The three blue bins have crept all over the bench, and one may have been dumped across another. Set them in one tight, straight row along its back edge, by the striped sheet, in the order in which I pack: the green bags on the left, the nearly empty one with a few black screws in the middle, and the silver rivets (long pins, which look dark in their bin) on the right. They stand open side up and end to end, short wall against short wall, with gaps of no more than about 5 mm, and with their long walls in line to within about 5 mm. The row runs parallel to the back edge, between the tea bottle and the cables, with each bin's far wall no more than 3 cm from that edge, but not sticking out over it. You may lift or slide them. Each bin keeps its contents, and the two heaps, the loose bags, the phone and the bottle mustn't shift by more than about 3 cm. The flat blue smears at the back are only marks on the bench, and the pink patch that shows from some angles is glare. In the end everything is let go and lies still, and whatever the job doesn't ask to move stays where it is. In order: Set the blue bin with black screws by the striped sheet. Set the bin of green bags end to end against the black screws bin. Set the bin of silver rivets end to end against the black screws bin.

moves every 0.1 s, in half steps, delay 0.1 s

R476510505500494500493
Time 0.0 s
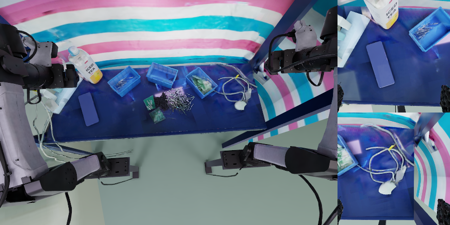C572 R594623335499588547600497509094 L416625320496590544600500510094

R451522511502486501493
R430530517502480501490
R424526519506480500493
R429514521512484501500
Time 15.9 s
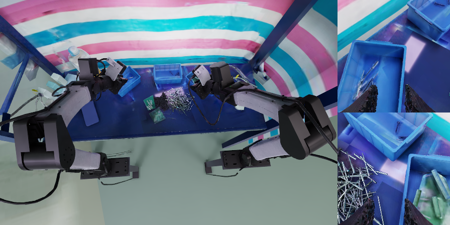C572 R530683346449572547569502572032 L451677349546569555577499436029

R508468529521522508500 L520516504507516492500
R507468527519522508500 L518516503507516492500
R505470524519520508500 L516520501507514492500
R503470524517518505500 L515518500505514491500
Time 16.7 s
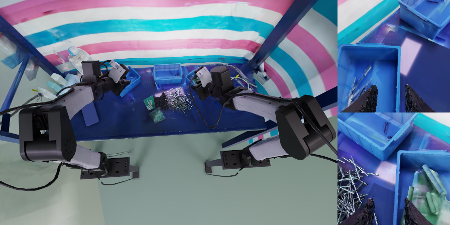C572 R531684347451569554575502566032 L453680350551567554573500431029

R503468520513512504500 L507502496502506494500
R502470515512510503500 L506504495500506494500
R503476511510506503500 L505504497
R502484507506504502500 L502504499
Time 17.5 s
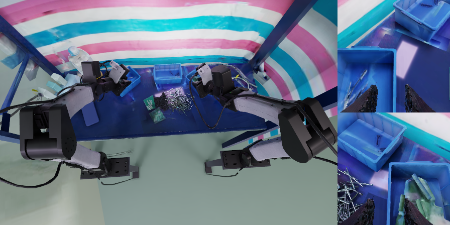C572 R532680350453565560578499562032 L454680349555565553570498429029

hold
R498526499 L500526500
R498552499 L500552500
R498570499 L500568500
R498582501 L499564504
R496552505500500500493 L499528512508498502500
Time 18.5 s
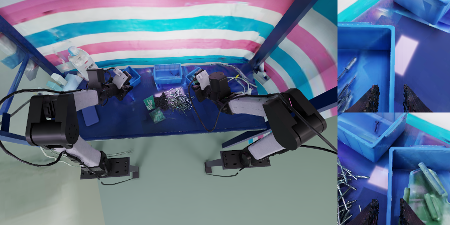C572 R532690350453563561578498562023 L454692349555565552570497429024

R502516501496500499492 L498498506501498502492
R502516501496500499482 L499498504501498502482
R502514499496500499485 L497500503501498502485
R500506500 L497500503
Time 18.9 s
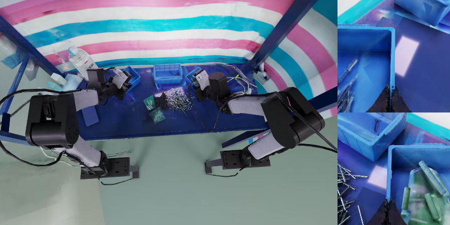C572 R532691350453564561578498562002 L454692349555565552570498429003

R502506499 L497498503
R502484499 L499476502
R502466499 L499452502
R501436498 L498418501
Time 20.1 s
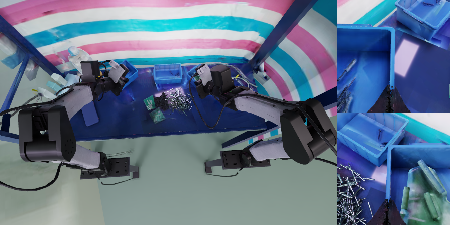C572 R532680348455568558578500562002 L453680349553566553571498430002

R497428512511500505499 L501478504
R494430513511498505499 L501482502
R495438511509498505499 L504486501
R495442509510498503499 L504492501
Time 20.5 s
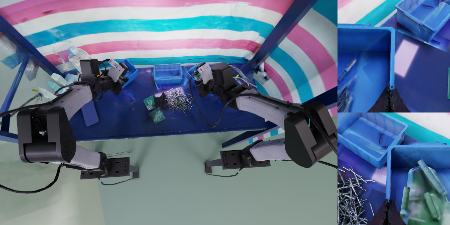C572 R532677348455568557578500562002 L453678349553566553571499430002

R495444509512500503499 L502496501
R495446509512500503499
R497444512511500505499
R497446512511498505499
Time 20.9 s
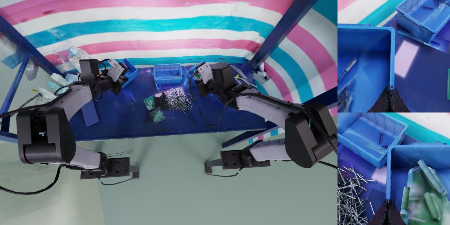C572 R532677348455568557578500562002 L453677349553566553572498430002

R495452511511498505499
R496470507508498502499
R498492501
hold
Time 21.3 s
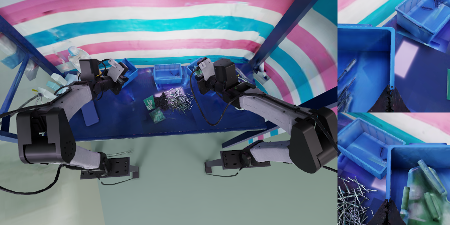C572 R531670350453564561578499562002 L453677349554566553571498430002

hold
hold
hold
hold
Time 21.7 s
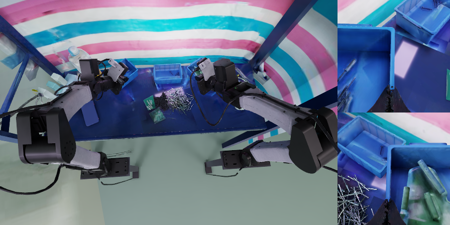C572 R531670349453565560578498563002 L453677349554565553571498430002

hold
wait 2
R485480502500492500499 L483496480502498501499
R472458502500482500499 L466492459500494500499
R445456503500472500499 L452492436500490500499
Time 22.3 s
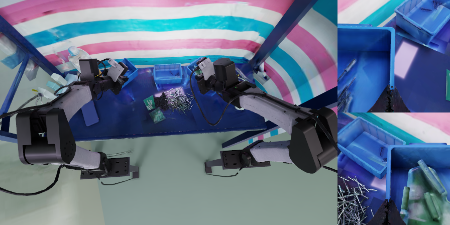C572 R531668350453564560577498563002 L453676349554564554571499430002

R425474499496464501499 L443504419496488501499
R415504490490462497499 L447516416491490502499
R408528481487460496499 L451518417489492501499
R404532480488458497499 L453520418489492501499
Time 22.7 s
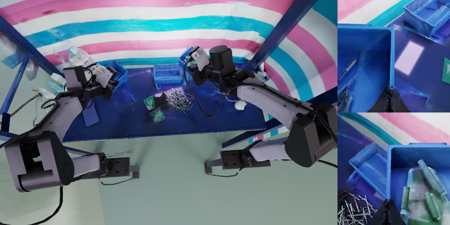C572 R521659354444561556568495573002 L443670340549562561577502436002

R401526483490458497499 L454520414488492499499
R429522486492468500499 L473526434488498499499
R430520484492468500499 L483528443488500499499
R425522484492466498499 L490530447488502497499
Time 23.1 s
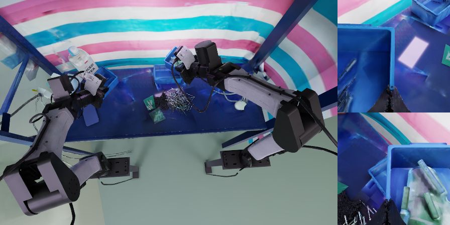C572 R508660354437563545555496583002 L435668332545563564581503441002

R406522487492460498499 L482528441488498497499
R396526484492458498499 L481524442488498497499
R399528481490456497499 L485524446488498497499
R414530479488460497499 L491528452488500497499
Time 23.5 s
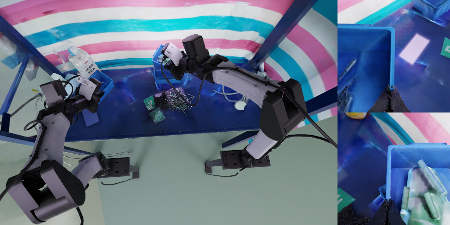C572 R494659356430562536541494591002 L431667326542563565582503444002

R417532478488460497499 L493528452489500495499
R416534475487460496499 L495528453489500495499
R433536474487466496499 L499528460489502495499
R434538470487466496499 L507530469489504495499
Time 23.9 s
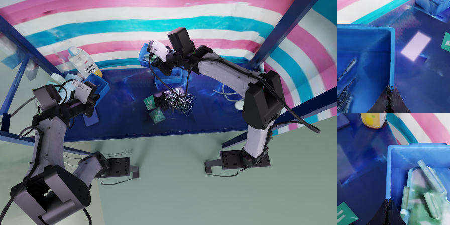C572 R481658358425562525526493596002 L428666322540563566584503446002

R434540468485466494499 L512530474490504493499
R428536475487464496499 L511530478490502493499
R429540471487464494499 L510528480492502493499
R441546466483466493499 L509528482491502495499
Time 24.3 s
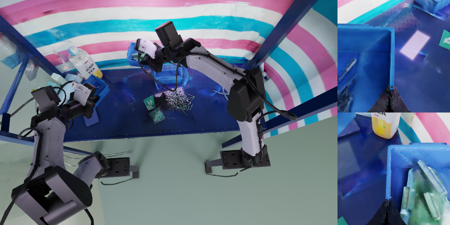C572 R470657359423561515513492599002 L428667321541564565583502445002

R447550466483468493499 L509524484491502495499
R453572468481472492499 L505514491495500496499
R458594467482474491499 L502510494
R475620466480480490499 L501506498
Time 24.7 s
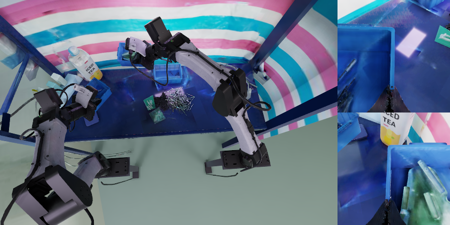C572 R461658360421561507502491600002 L429669319543565563583499444002

R491634466482486491499
R501622467483490493499
R501612475488492499499
R494586484494492505499
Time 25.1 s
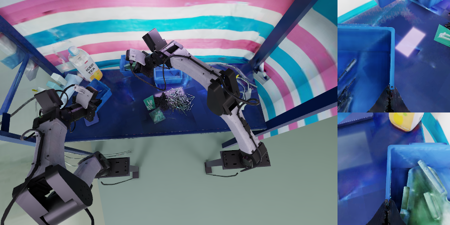C572 R461675357426567500498497600002 L429670318543565563583499444002

R491568487496492507499
R495560488496492507499
R498558487494492507499
R503564484492492506499
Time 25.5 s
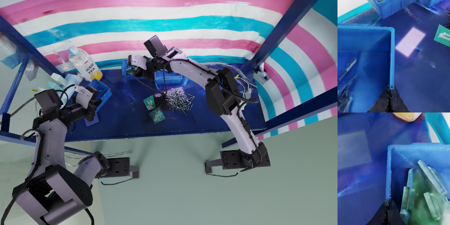C572 R460682357425566501497496600002 L429670318543565563583499444002

R505562483491492504499
R507554483491492504499
R511546484491494504499
R517548484491494504499
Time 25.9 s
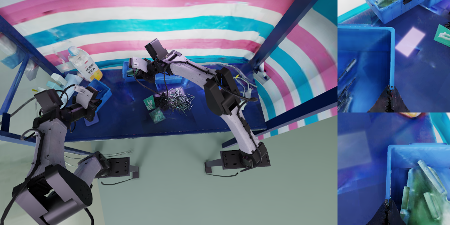C572 R461685357424565500496495600002 L429670318543565562583498444002

R521544485491494502499
R518532489493494504499
R511516491494494505499
R508512488494494507499
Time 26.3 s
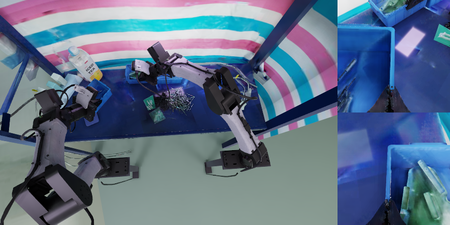C572 R463689356425566499496497600002 L429670318543565562583498444002

R506510485493494504499
R504510485493496504499
R504510485493496504499
R504510487493496504499
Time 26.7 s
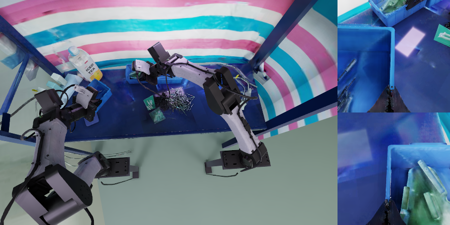C572 R463690356425566499495496600002 L429670318543565562583498444002

R503506488493496504499
R505504491493498502499
R502502492
R502502494
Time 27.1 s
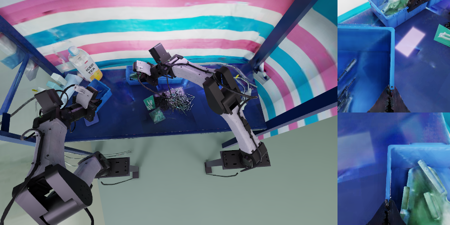C572 R464691355423564496494499600002 L429670318543565562583498444002

R501502496
hold
hold
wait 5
R502500499501500498528
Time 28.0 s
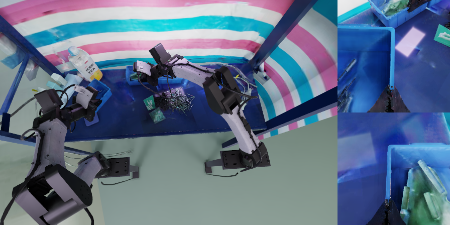C572 R464691355423564495493499600002 L429670319543565562583498444002

R502500499501500498528
R502500499501500498518
hold
hold
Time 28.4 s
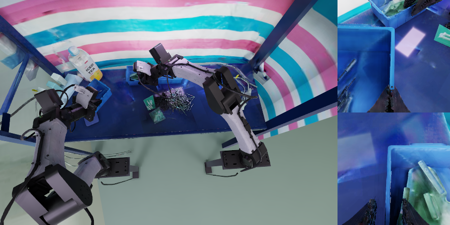C572 R464691355423564495493500600028 L429670319543565563583498444002

hold
R504484499
R504466499
R505444497
R504428499
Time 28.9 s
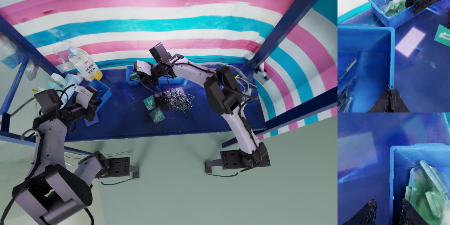C572 R465688354424565495493501600028 L429670319543565563583498444002

R508412500502506501500
R510402501504514501500
R507422504504512501500
R520434502504520501500
